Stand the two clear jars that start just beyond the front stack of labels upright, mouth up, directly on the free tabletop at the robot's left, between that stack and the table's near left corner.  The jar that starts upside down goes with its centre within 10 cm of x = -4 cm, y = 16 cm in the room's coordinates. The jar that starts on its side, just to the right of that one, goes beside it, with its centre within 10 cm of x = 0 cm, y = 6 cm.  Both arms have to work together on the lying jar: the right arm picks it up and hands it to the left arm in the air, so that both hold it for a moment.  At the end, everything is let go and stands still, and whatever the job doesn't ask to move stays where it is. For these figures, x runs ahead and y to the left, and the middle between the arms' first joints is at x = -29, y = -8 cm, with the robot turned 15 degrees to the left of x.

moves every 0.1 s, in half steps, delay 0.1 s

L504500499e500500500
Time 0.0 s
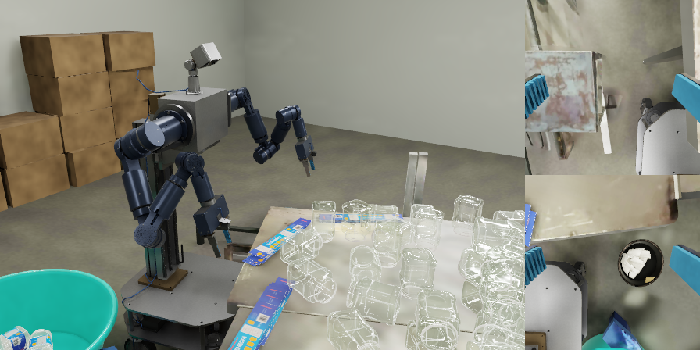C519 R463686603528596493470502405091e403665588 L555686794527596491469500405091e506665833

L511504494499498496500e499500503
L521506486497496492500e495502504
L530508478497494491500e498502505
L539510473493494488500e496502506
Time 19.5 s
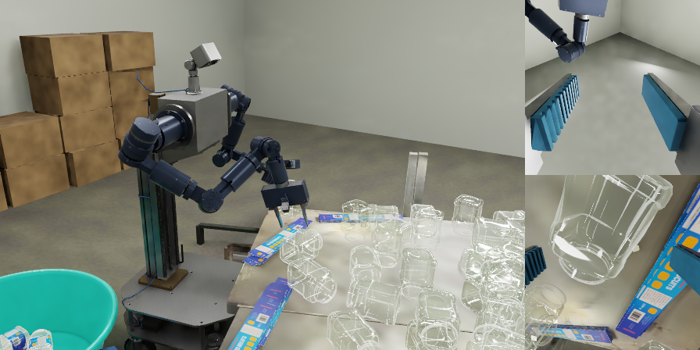C519 R528684649527596503409525535091e454647624 L524662760514462409599501515047e447676843

R540480545503534497500e528464541
R534482541503532497500e524466538
R530484536503528497500e519468536
R525484529501524497500e516472533
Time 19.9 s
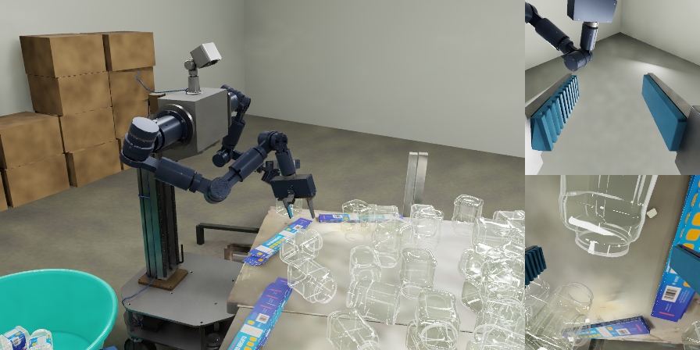C519 R536681658529596498421525556091e459640632 L524662760514462409599501515047e447676843

R520486525501520497500e514476527
R516490520501516497500e509482520
R511492513501512497500e505486515
R505494507500508500500e503492509
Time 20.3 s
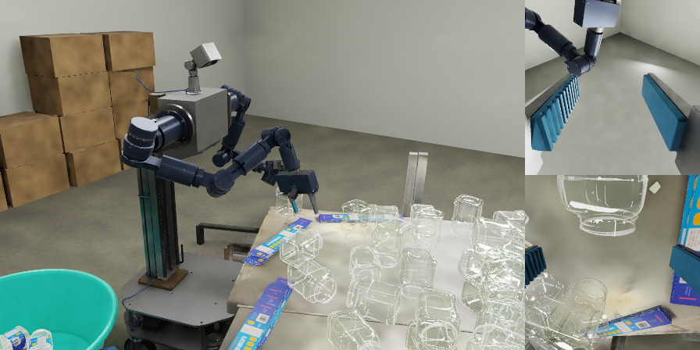C519 R539679662530595495430526566091e461636636 L524662760514462409599501515047e447676843

R501498504e501496504
hold
hold
hold
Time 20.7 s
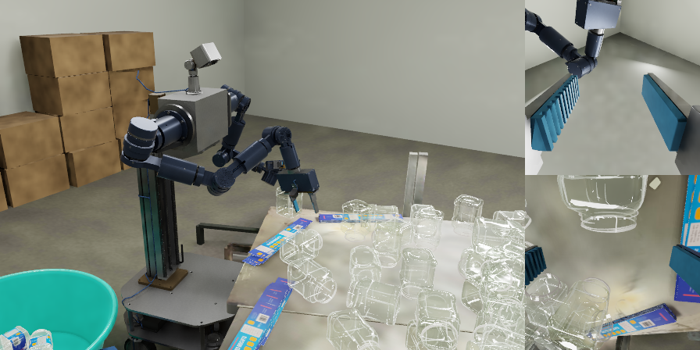C519 R539678662530595495431526567091e462635637 L524662760514462409599501515047e447676843

hold
R511524502e496506501
R531576504e493512509
R542612498e490516514
R530594494e491514512
R511542496e495508504
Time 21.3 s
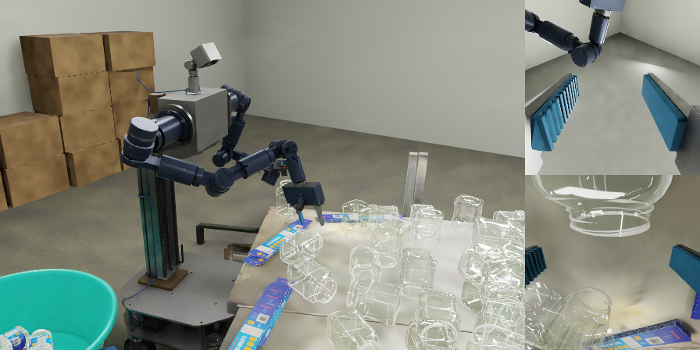C519 R546697661530595495431525568091e461637639 L524662760514462409599501515047e447676843

R502508499
hold
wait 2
R501510497
R502520495499498498500
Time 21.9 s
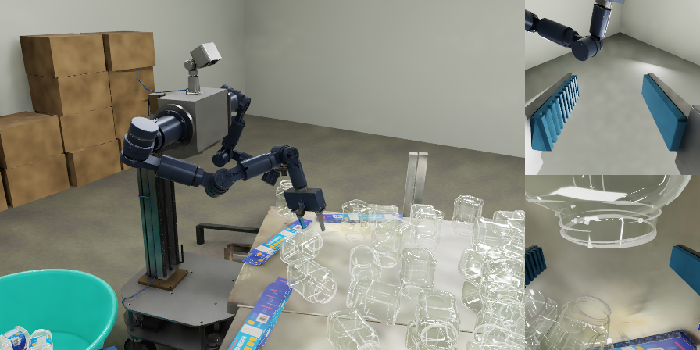C519 R547698662530595495431526567091e460638640 L524662760514462409599501515047e447676843

R502524493
R501526491
R501524491
R501524491
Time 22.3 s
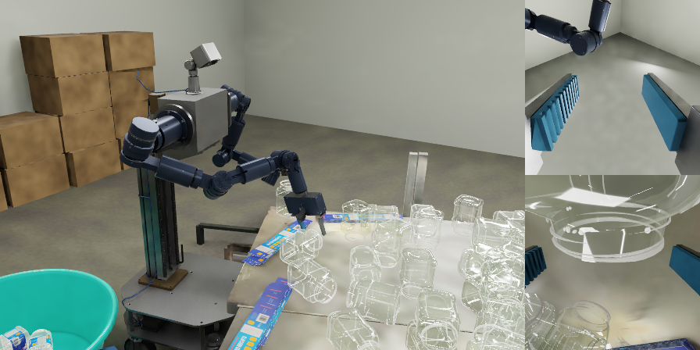C519 R547703660531595495430527567091e459639639 L524662760514462409599501515047e447676843

R499520492
R497516491e498506482
R494514489e496506478
R493514488
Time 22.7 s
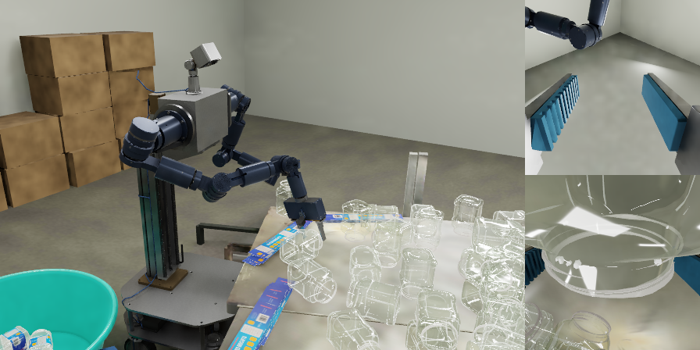C519 R546706658531595494430527567091e458641637 L524662760514462409599501515047e447676843

R497508492
hold
R500500500500500500460
R500500500500500500460
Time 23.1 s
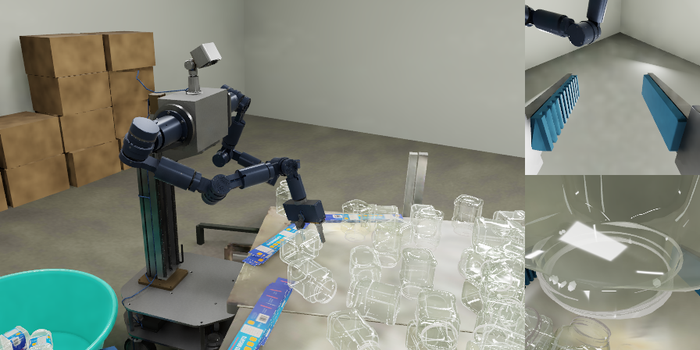C519 R546708657531595495430527567088e458642636 L524662760514462409599501515047e447676843

R500500500500500500460
R500500500500500500460
R500500500500500500460
R500488500
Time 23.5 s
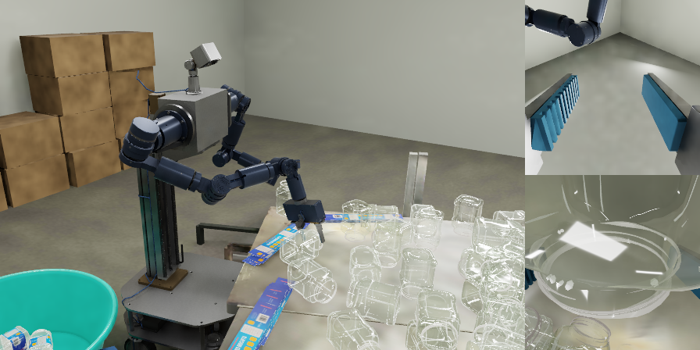C519 R546708657531595495430527567088e458641636 L524662760514462409599501515047e447676843

R500476500
R500484500
R500484500
R500476500
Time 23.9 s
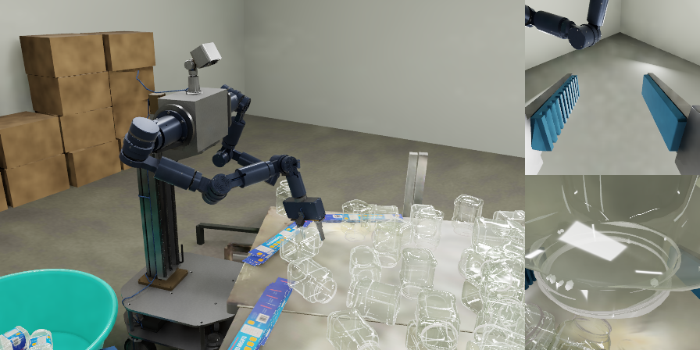C519 R546704657531595494430527566088e459641635 L524662760514462409599501515047e447676843

R500472500
R500472500
R500470500
R500470500
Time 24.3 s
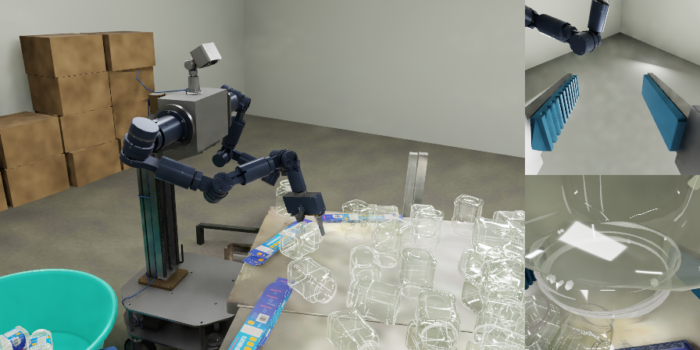C519 R546698657531595494430527566088e460639635 L524662760514462409599501515047e447676843

R500472500
R500472500
R500482500
R500494500
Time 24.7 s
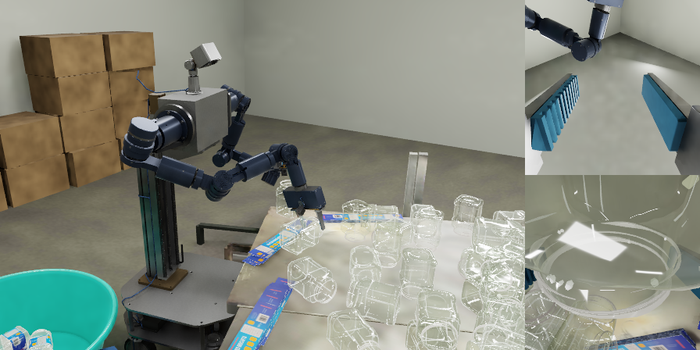C519 R546693657531595494430527566088e461637634 L524662760514462409599501515047e447676843

hold
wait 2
R491498522508494504490e498502501
R464490577525480510490e497508503
R429468638544462516490e493516509
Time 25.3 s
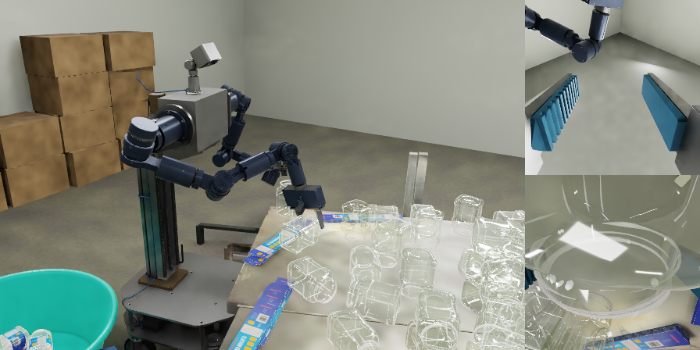C519 R544692661529596500427522565088e461637634 L524662760514462409599501515047e447676843

R401432678559446515490e491520516
R382396685565436510490e488522519
R375368660567432503490e488522521
R383362617562438495490e488522519
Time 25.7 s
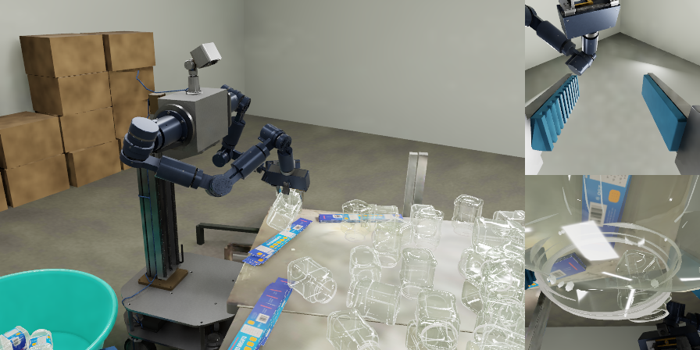C519 R519672701506584554403491525088e458642637 L524662760514462409599501515047e447676843

R404382575551450488490e488520515
R441428536531470491490e491512512
R477472513512488498490e498504505
R495494504
